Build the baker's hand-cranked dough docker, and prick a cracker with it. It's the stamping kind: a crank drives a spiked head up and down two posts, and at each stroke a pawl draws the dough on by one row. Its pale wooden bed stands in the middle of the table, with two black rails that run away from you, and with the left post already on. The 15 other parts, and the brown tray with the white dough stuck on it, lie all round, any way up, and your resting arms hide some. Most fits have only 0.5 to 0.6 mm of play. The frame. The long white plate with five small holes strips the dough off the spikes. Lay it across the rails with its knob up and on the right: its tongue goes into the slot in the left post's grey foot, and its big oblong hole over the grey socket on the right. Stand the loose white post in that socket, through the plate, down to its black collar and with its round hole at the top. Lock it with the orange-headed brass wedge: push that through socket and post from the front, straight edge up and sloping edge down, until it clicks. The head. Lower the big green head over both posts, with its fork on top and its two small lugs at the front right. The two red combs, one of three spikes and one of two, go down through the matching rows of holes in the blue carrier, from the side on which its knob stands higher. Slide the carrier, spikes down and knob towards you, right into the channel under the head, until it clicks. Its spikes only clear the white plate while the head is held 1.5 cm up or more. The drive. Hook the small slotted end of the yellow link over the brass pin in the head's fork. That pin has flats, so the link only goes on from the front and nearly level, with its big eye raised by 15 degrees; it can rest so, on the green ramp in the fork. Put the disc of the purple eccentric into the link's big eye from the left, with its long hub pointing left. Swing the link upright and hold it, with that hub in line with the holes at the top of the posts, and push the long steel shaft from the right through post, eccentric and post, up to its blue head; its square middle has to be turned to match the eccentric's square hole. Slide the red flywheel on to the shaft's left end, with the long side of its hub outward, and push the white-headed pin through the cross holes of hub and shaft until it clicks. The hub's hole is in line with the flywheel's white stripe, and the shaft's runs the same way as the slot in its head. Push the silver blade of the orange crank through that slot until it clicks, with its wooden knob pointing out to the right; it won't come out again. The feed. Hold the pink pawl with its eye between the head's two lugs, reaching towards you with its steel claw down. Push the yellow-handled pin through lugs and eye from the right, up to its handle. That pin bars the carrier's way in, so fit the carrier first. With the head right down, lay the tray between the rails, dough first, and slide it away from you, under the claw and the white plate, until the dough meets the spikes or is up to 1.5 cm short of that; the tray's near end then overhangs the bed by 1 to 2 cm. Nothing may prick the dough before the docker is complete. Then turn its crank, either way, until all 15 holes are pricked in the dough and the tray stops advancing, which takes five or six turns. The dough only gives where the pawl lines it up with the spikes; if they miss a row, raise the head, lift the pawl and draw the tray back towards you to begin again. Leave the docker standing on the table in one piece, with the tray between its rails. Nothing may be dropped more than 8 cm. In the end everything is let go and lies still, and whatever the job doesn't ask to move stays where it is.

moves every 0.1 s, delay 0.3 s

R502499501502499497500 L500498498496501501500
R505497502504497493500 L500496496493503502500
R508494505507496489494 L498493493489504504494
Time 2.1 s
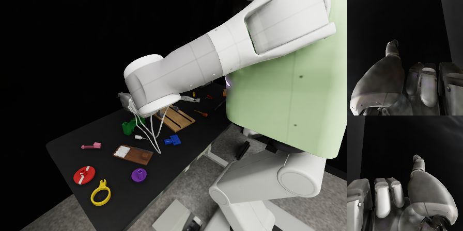C535 R499591499404504472520440423095e617538483 L444596444504514599412548497095e487539336

R510493506508495487494 L499492491486505505494
R510492507508495486494 L498490490486506505494
R510492507509495486500 L498490490485505505500
R510492506509495486495 L498489491485505505495
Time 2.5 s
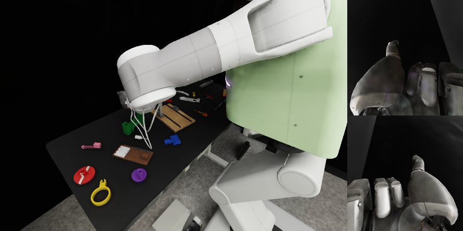C535 R502590500407519468517443419091e619532485 L444595442509528596410544495091e484533333

R510492506508494486500 L498489491486506505500
R509491506508494487495 L498490491486506504495
R509492506509495487500 L498490491485505504500
R510492505509495486494 L499490492485505505495
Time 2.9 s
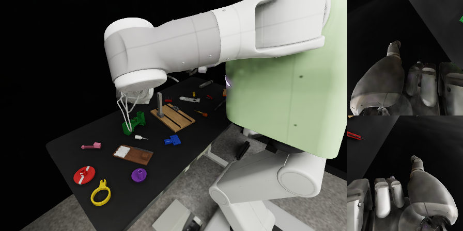C535 R506587502417543464512451414082e621522488 L444591438514550586407536494082e481521331

R510492505508494486500 L499490492486506505500
R509492505508494486495 L499490492486506505495
R509492505509495486500 L499490491485506505500
R509492505509495486495 L500490492485506505495
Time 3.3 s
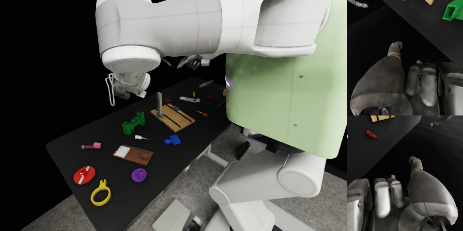C535 R511585504432564464511460409074e622514489 L444588434517569570404529495074e479511330

R509493505508494486500 L499490492486505505500
R509493504508494487495e488473498 L499490492486506504495
R509492505509495486500e485469497 L500491492485506504500e503471516
R505489504508495488495 L500492493487505505495e505470519
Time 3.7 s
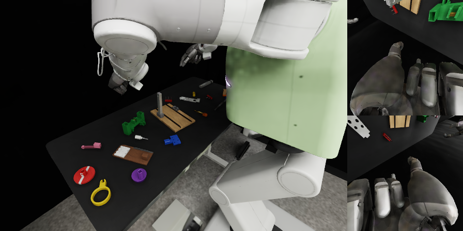C535 R515582506451582469511470405066e621506489 L444584430517584551402521498066e480502332

R505494503506495490500 L499490496490505504500
R506496503505496491500 L500494496491503503500
R503497502503498495500e488481495 L500497498494502502500
R502496501503498496500 L500497498495502501500e506482515
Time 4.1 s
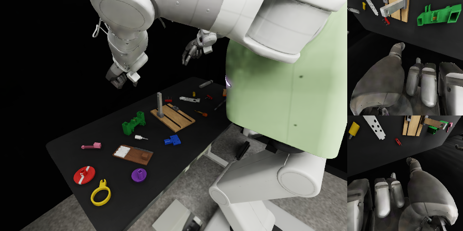C535 R519579508471593476513479403057e616497488 L444581426515594531401515502057e481492337

R503496502504497494500 L499496496494502502500e508477518
R504497502504498494500 L499493498494503503500
R504497502504498495500e486481492 L500496497494503502500
R502497501503498496500e486482491 L500497498495502502500e508485515
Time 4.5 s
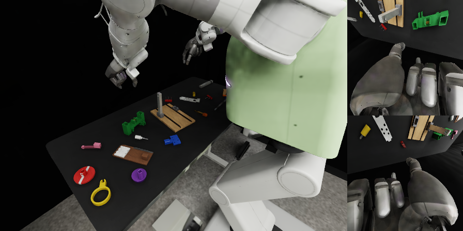C535 R521578509481596480516483403057e612490486 L444580424514597521401513504057e482486341

R504495502505496491492 L500495495491504503492e512479522
R508494504508494487492 L499490493486506505492
R506495503506496491495 L500493495490504504500
R503497501503498495500e484484488 L500496498495502502500
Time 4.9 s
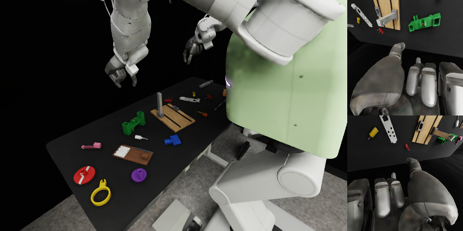C535 R523577509490598485518487402054e607483483 L444578423512599511401511507054e485480347

R502498501502499496500e483485487 L500498498496501501500e512487518
R500496501503498497500 L499498498497501501500e515485522
R501498501502499497500 L499496500497502502500
Re492494493
